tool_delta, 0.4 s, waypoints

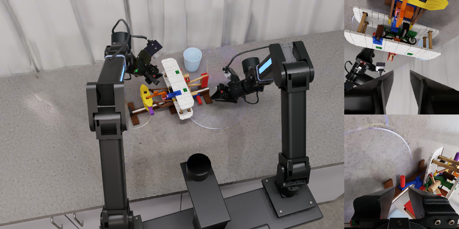R 164 1079 733, -71 69 12, -70 -68 -22, 27. L -50 932 742, 61 71 34, -56 9 82, 26. Camera 1146, 0 85 52, 100 0 0

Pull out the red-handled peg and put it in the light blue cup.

R499502531495500500499 L559510394479509466499
